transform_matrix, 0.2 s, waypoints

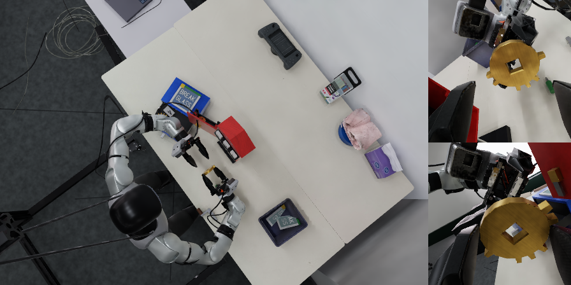R 269 -18 149, -2 98 18, 86 11 -50, 50. L 268 37 163, 2 -98 -19, -80 9 -59, 59. Camera 229 -99 1504, 9 12 -99, 80 -60 0
right matrix: 0.511 0.859 -0.018 0.269 -0.147 0.108 0.983 -0.018 0.847 -0.500 0.182 0.149; gripper: 0.050
left matrix: -0.597 -0.802 0.025 0.268 -0.165 0.093 -0.982 0.037 0.785 -0.590 -0.188 0.163; gripper: 0.059

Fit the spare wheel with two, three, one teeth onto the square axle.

right matrix: 0.518 0.847 0.124 0.277 -0.223 -0.006 0.975 -0.014 0.826 -0.532 0.185 0.151; gripper: 0.035
